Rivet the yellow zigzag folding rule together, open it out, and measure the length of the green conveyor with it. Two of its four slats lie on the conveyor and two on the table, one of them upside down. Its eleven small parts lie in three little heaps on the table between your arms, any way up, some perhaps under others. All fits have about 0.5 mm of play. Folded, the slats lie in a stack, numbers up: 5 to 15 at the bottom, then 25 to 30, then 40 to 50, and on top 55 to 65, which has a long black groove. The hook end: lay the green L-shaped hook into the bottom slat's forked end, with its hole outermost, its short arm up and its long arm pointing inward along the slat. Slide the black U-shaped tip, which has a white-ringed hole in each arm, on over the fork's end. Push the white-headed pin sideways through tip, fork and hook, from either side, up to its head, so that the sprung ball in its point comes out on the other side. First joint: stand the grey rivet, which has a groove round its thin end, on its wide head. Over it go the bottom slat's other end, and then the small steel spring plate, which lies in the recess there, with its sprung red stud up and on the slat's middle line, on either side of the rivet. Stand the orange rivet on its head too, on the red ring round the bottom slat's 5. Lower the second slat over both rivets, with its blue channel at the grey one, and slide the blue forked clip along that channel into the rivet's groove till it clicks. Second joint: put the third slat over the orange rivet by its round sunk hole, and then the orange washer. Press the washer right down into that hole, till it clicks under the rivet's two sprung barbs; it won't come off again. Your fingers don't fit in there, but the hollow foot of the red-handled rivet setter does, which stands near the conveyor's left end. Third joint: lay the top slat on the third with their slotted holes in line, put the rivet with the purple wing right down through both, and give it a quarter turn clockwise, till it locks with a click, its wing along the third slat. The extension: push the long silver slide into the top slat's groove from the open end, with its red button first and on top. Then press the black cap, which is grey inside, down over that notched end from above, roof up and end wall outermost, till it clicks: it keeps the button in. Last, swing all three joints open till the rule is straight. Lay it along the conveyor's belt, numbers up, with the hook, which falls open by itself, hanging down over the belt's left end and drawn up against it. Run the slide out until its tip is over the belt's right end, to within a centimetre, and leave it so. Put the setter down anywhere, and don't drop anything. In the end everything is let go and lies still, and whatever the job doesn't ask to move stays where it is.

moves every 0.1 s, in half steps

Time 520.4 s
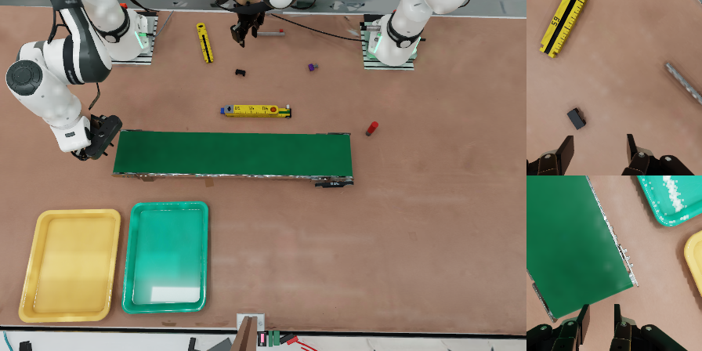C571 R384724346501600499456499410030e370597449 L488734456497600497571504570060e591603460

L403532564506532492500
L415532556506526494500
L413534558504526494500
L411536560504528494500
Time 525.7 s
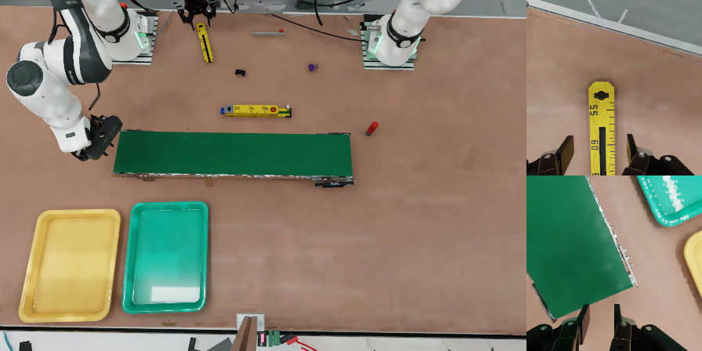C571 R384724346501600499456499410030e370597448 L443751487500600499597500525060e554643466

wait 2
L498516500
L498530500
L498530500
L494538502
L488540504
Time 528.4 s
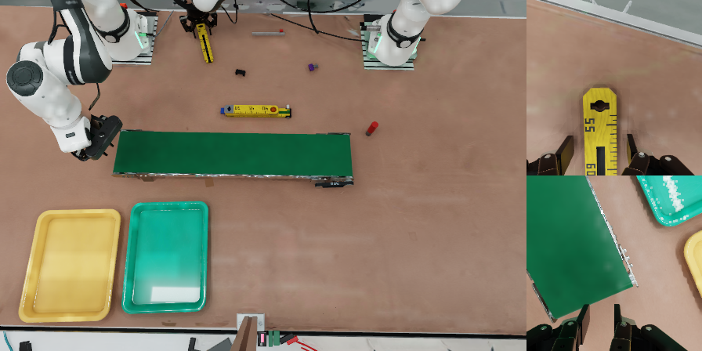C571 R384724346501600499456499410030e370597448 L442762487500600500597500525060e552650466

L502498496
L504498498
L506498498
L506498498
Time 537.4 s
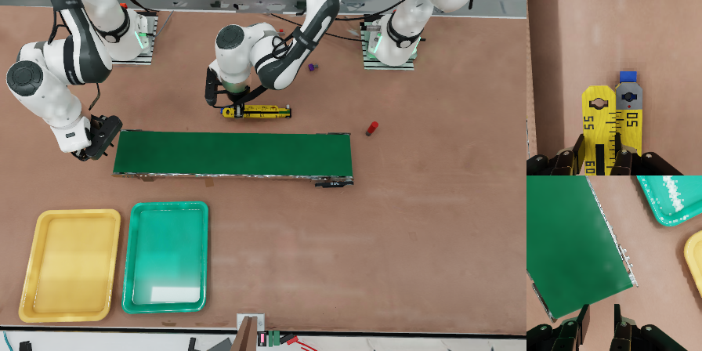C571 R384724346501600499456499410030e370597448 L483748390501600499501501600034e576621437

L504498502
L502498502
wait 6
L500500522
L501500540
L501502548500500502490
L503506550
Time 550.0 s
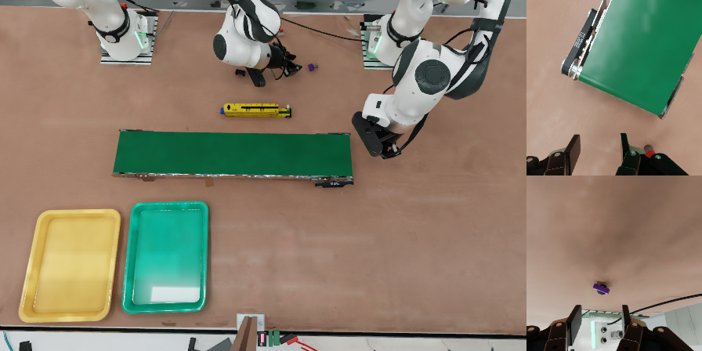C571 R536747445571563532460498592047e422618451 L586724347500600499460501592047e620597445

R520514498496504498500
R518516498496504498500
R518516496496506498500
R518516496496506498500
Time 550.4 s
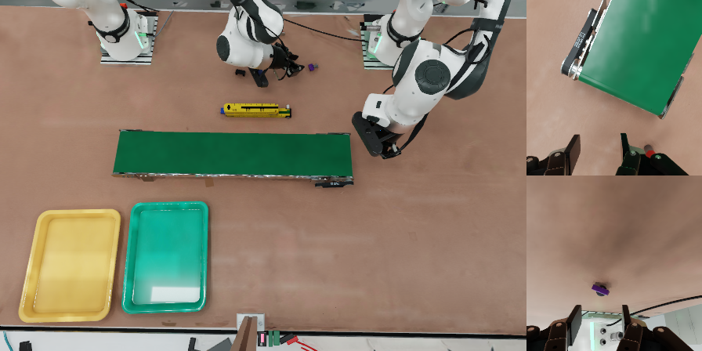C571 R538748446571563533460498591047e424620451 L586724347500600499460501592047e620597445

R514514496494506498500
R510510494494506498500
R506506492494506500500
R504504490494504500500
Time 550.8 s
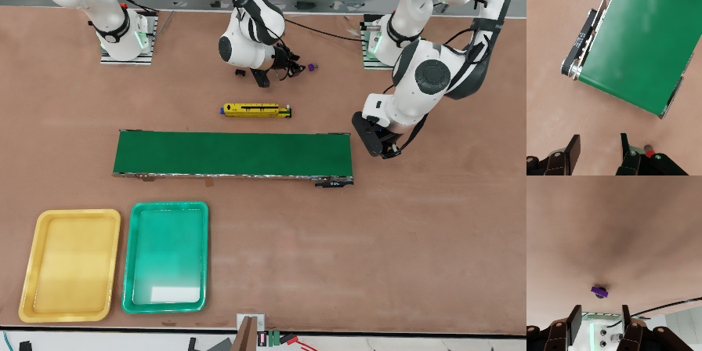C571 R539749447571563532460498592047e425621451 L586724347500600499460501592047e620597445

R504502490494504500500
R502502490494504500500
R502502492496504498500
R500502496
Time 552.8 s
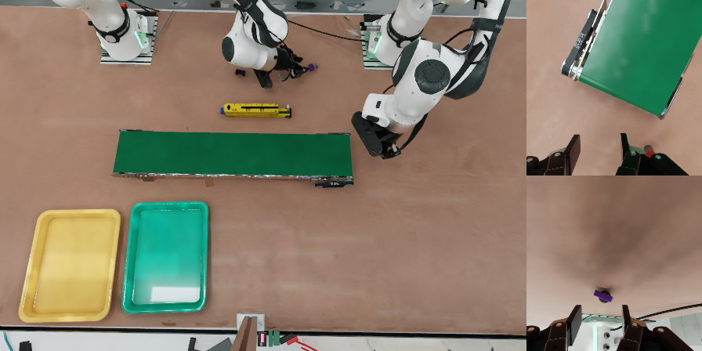C571 R543752447572562530462500592047e428625450 L586724347500600499460501592047e620597445

R528526509
R528524511
R522518510
R518516508
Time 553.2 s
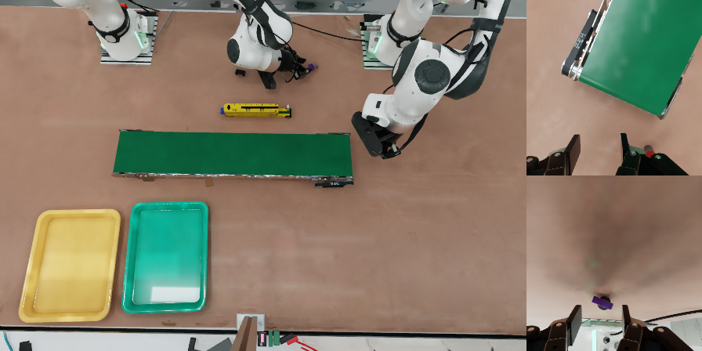C571 R546755448572562530461500592047e431628450 L586724347500600499460501592047e620597445

R516514506
R516514506
R514512506
R514512506
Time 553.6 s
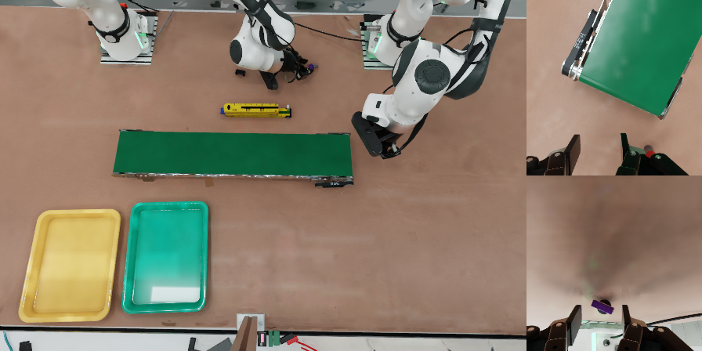C571 R548757449572562530461500592047e432630451 L586724347500600499460501592047e620597445

R514512508
R512510506
R510508506
R506506504
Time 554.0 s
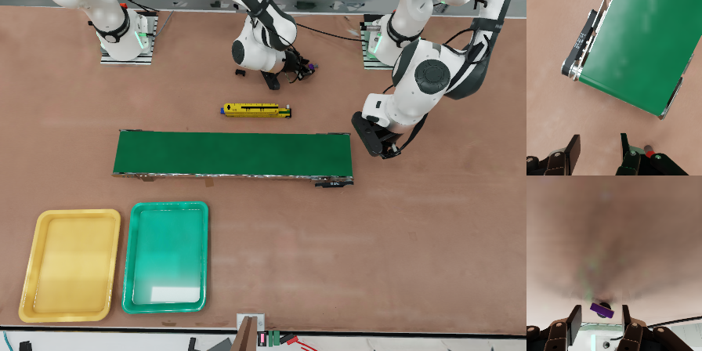C571 R550758449572562530461500592047e433632451 L586724347500600499460501592047e620597445

R504504504
R504504502
R502502502
R502502502
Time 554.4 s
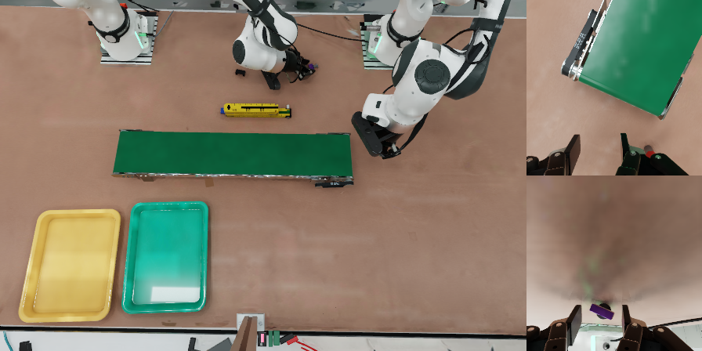C571 R550759449572562530461500592047e433632451 L586724347500600499460501592047e620597445

hold
hold
hold
hold
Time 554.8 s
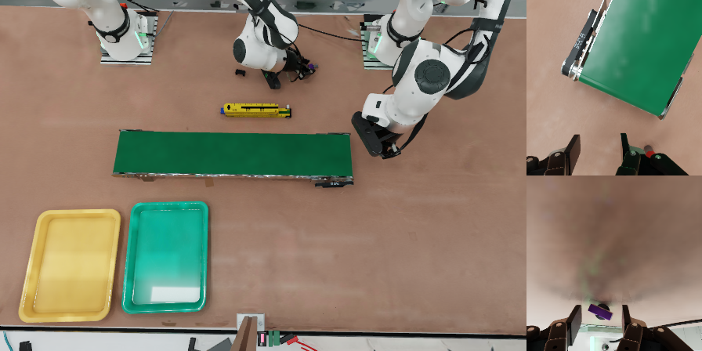C571 R550759450572563529461501592047e434632452 L586724347500600499460501592047e620597445

hold
hold
hold
hold
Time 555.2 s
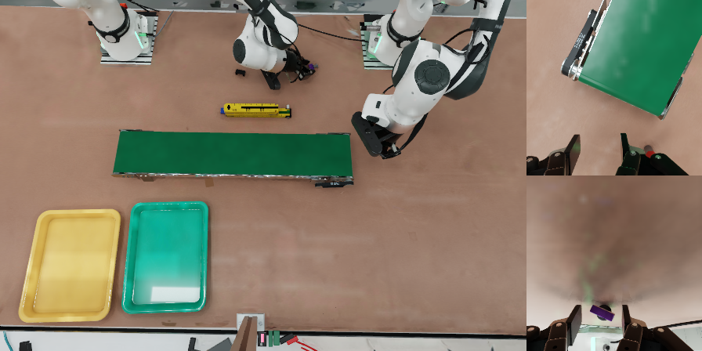C571 R550759449572563529462501592047e434632452 L586724347500600499460501592047e620597445

hold
R502500504
hold
hold
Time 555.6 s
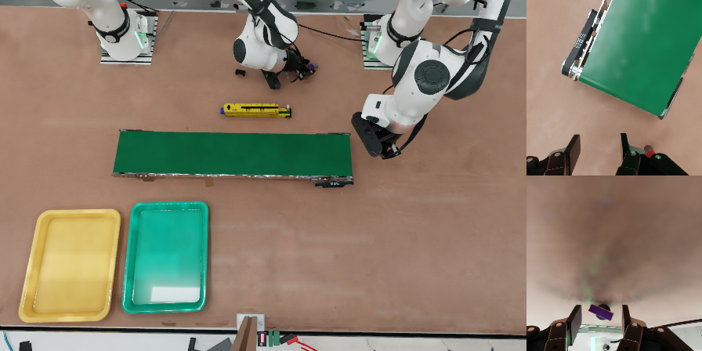C571 R550759450572563529462501592047e434632452 L586724347500600499460501592047e620597445

hold
hold
hold
R500500500500500500460
R500500500500500500460
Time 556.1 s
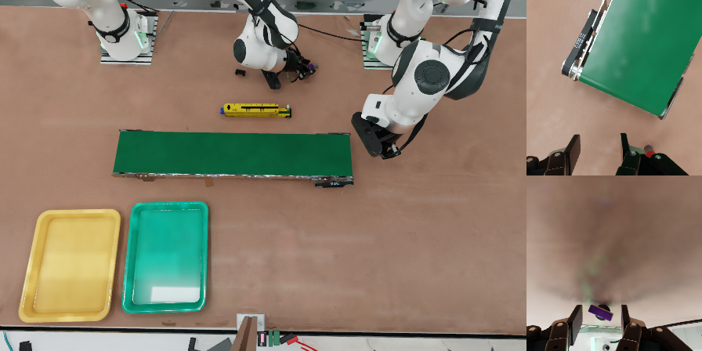C571 R550759450572563529462500592037e434632452 L586724347500600499460501592047e620597445

R500500500500500500460
R500500500500500500471
R500500500500500500474
R500500500500500500474
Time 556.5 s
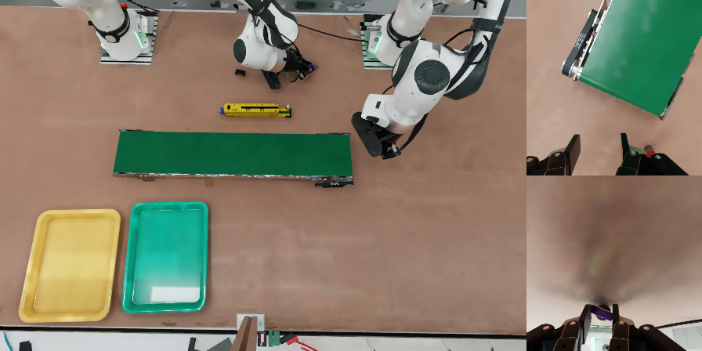C571 R550759450572563529462500592027e434632452 L586724347500600499460501592047e620597445

R500500500500500500474
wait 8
R498480500
R498460500498498500490
R486434492488492498490
R472412487478484498490
R460404485474480498490
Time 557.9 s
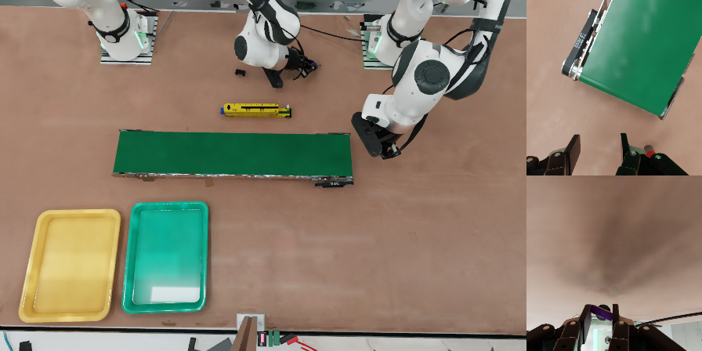C571 R552753448573563528460505592027e432629452 L586724347500600499460501592047e620597445

R440400483466474497490
R422404483460468497490
R426432489466472499490
R420448489464470499490
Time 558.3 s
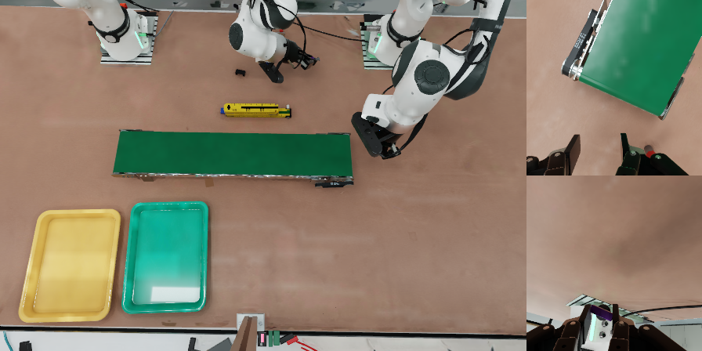C571 R548741444572565526452520585027e426621454 L586724347500600499460501592047e620597445

R418464487460466499490
R414478482454460499490
R412482478452458499490
R412484476452456499490
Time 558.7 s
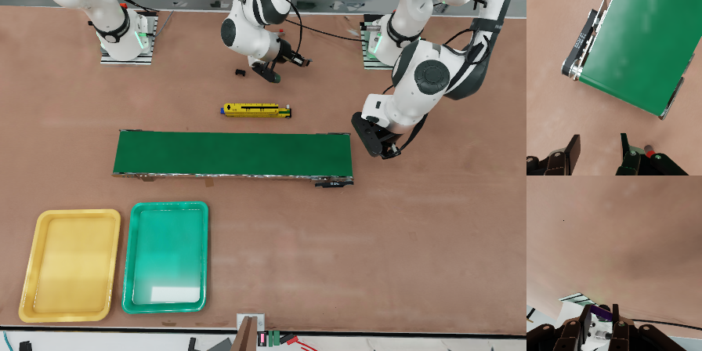C571 R540739440569568523440536571026e421616455 L586724347500600499460501592047e620597445

R412482478452456497490
R412482478452456497490
R412482480452454499490
R412482480452454499490
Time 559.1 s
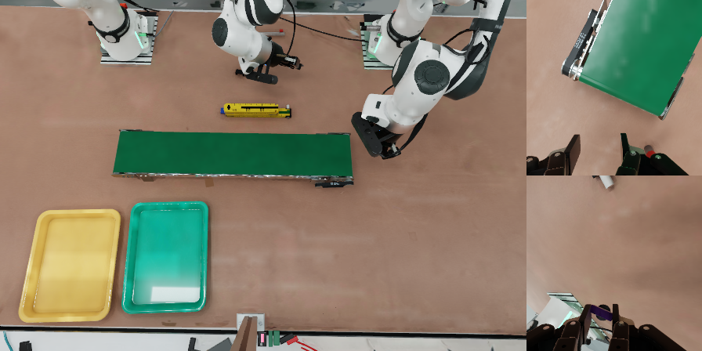C571 R533739435567571521431550552026e418613455 L586724347500600499460501592047e620597445

R412482480454454499490
R412482480454454499490
R412482480454452499490
R412482480454452501490
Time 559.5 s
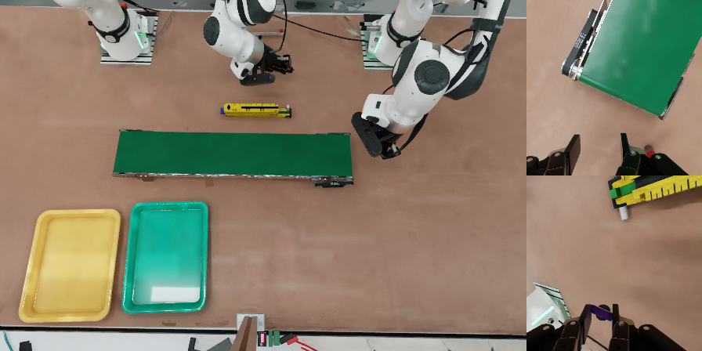C571 R525739430564575518424559526026e414610455 L586724347500600499460501592047e620597445

R412482480454452501490
R412482480456452501490
R412482480456450501490
R412482480458450501490
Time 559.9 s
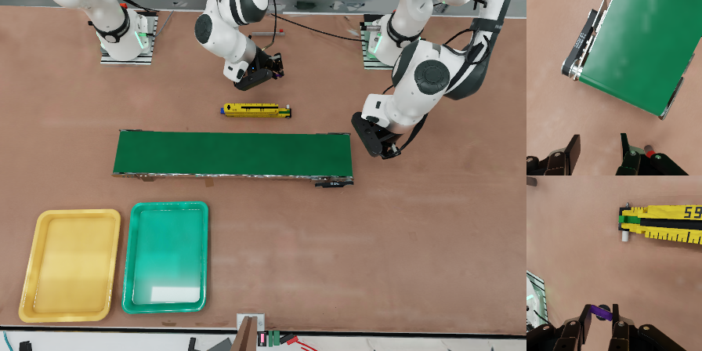C571 R516739424560578514421562494026e409607456 L586724347500600499460501592047e620597445

R412482478458450501490
R418482481462454501490 L476504516500504506507
R424482485466458501490 L451508533500508512507
R428482489470460503490 L427510549500512518507
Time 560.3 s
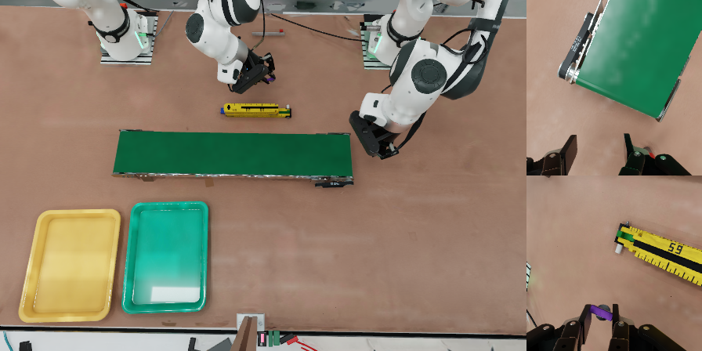C571 R508738419558581512425558469026e406605456 L583725348500600500461500592054e619597445

R440484497478470502490 L437510545500510518500
R442484495478470502490 L433510551498512520500
R440486493476468502490 L431508555496512522500
R436486489474466502490 L421506563496514526500
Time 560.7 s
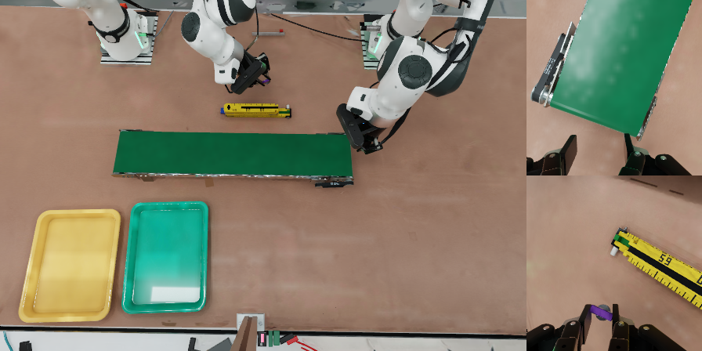C571 R504738417556582510429554455026e404604456 L573727353494600501466497594054e618597446

R444486495480472502490 L441502555496510522500
R442484495478470502490 L441498559494512522500
R440484493476468502490 L437496561494512524500
R436484491474464502490 L427496567495514528500
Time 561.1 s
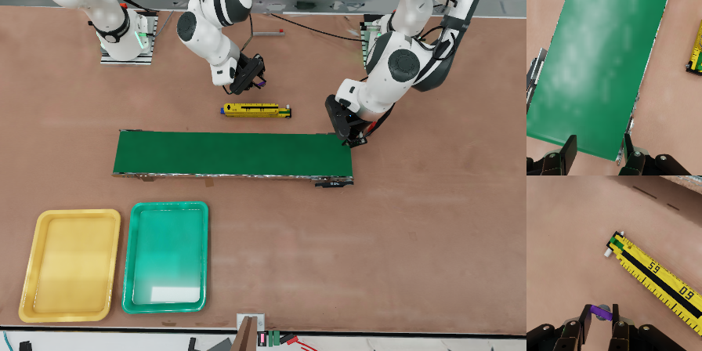C571 R500738414554584508434548442026e402603456 L562729360486599501471495596054e617597447

R442484495480472502490 L445494557494510522500
R442484495480470502490 L447494557494510522500
R440484493478468502490 L443494559492510522500
R436484491476464502490 L433494565492512526500
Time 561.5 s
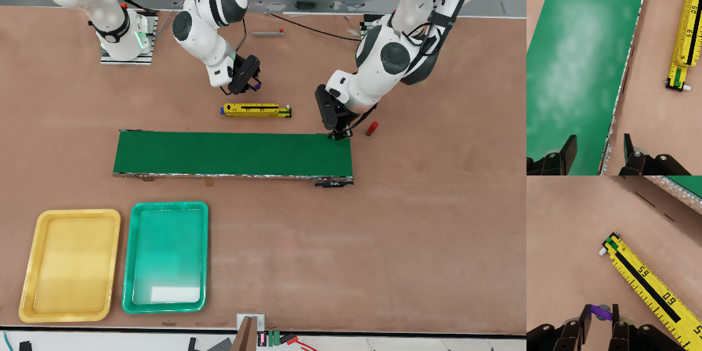C571 R496738411553585507441542431026e400602456 L552730366478598501477494597054e616596448

R442484497480470502490 L451494555492510520500
R442484497480470502490 L451494555492510520500
R440484495478468502490 L449494555492510522500
R436484493476464504490 L439494561492510524500
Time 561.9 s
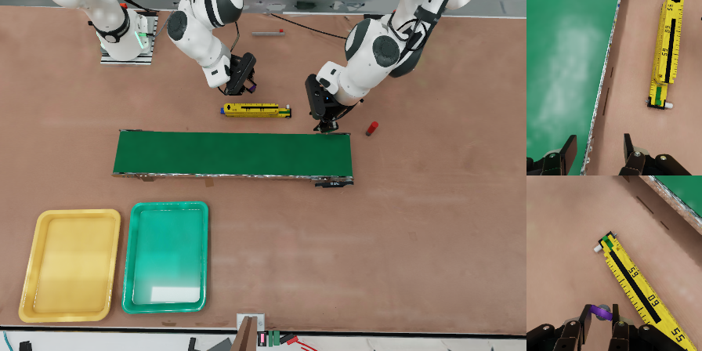C571 R492737408551586505449535421026e398601456 L542731374470595502483493598054e615596450

R444486497482470502490 L459494549492508518500
R444484497482470502490 L457498549490508516500
R442484495478466502490 L453500549490508518500
R438486493476462504490 L443502555490508520500
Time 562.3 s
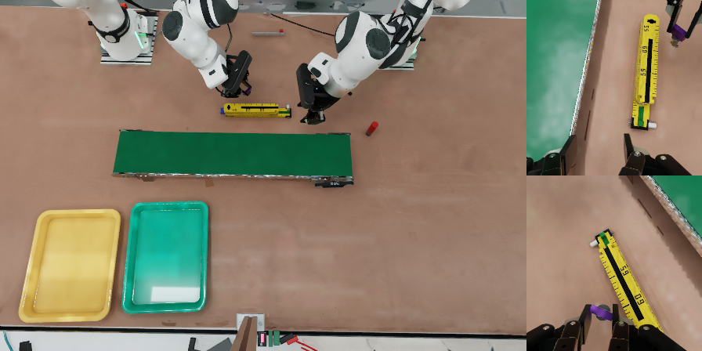C571 R488737406550587504459528413026e396600456 L532731381461592502488493599054e613596451

R444486499482470504490 L463504543490506516500
R444484499482470504490 L461510541490506514500
R442484497480466504490 L457514539490508514500
R438484495476462504490 L447518543488508516500
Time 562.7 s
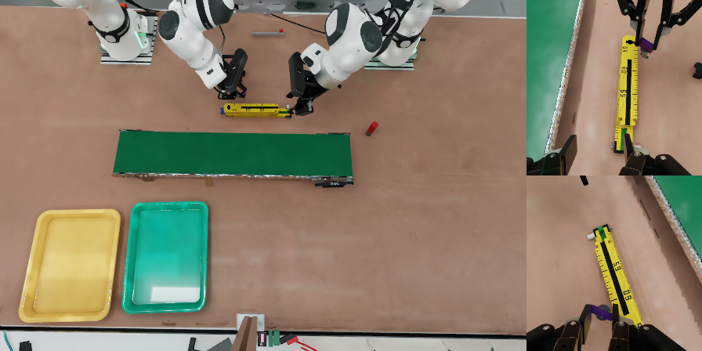C571 R485737403548588503469520407026e394600456 L522730389453588502494494600054e611597452

R444486499482470502490 L463518531490506512500
R442486499482470504490 L457522529490506512500
R440488497480466504490 L448526525488506512500
R440488495478464504490 L442528525488506514500
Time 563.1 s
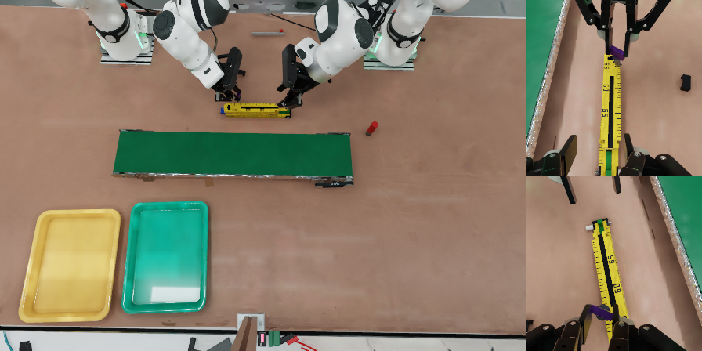C571 R480736400546589501480511403026e392599456 L514732396446584503499496600054e607598452

R442494497480466504490 L450548519488504510500
R444498499482468504490 L464560509490500506500
R450500503484472504490 L478564498492498502500
R454500505486474504490 L486560492492498500500
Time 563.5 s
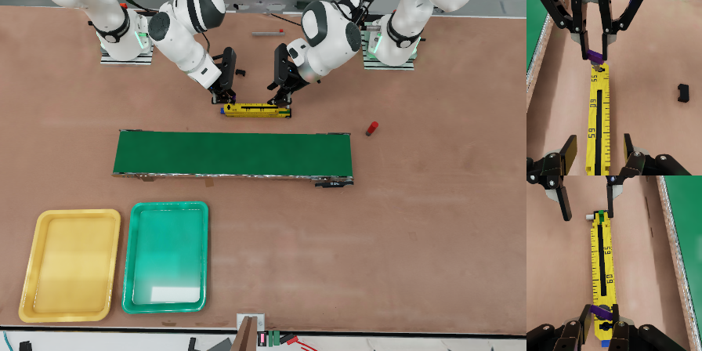C571 R477737398545590500491504400026e391599455 L507738400442581503502498600054e600601450

R460496507490480504490 L496544488492496498500
R466502509492484502490 L498536486492496498500
R468508509494486502490 L500530488494496496500
R470512511494488502490 L500526490494496496500
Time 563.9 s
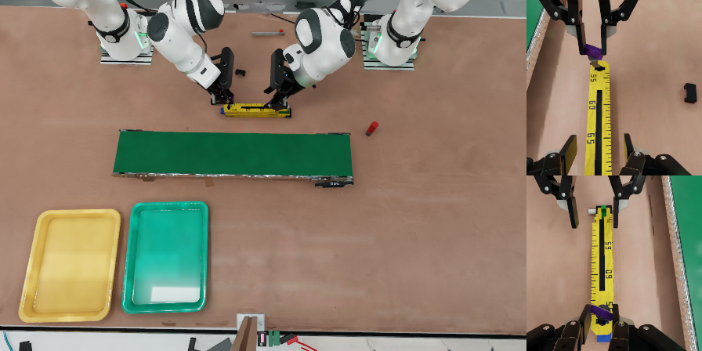C571 R475738397544590500496502400026e391599455 L504742400442581503503498600054e595603447

R472516511496490502490 L502526490494496496500
R474518508496492502490 L504526490494496496500
R478522508496492502490 L504526492494496496500
R480526506496492502490 L504526492494494496500
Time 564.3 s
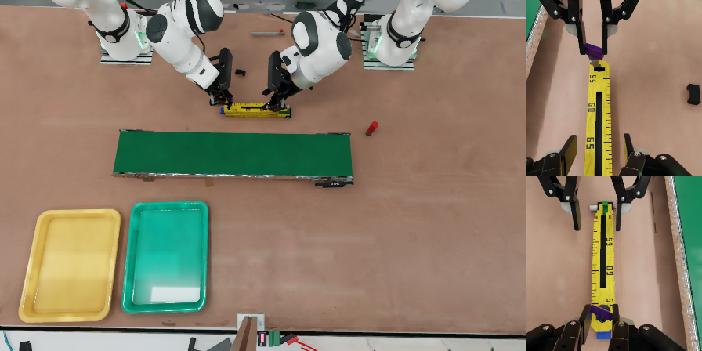C571 R474740398544590500497501400026e391599455 L502744400442581503503498600054e593605446

R482522506496494502490 L506524492494494496500
R484518506496494502490 L510520492494496496500
R488510506496494500490 L512516492494496496500
R488506504496494500490 L516512490494496496500
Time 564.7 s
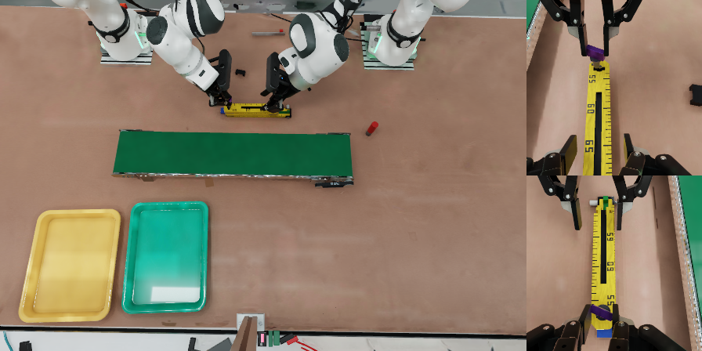C571 R473742398543590500497501400026e393599455 L501746400442581503503498600054e592606445

R490504504496494500490 L516510492494496498500
R488504504496494500490 L516510492494496498500
R488504504498494500490 L514508494496496498500
R488504504 L510506496
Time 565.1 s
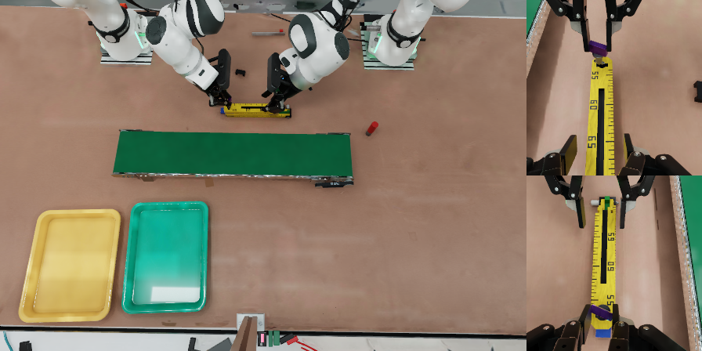C571 R473742398544590499499500400026e393600454 L503747399442582500501501600054e591606445

R490504504 L508504498
R494502504 L506500496
R498500504 L504498496
R500498504
